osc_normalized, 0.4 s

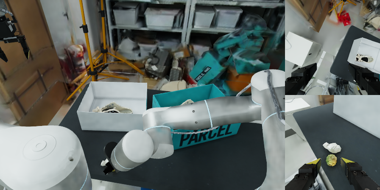R 491 222 41, 27 39 -88, 82 -58 -1, 50. L 714 721 425, 1 -3 -100, 46 -89 3, 84. Camera 64 5 830, 77 15 -63, 19 -98 0

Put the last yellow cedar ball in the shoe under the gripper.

[0.021, 0.026, -0.059, -0.001, 0.000, 0.000, -0.14, 0.000, 0.000, 0.000, 0.000, 0.000, 0.000, -1.00]
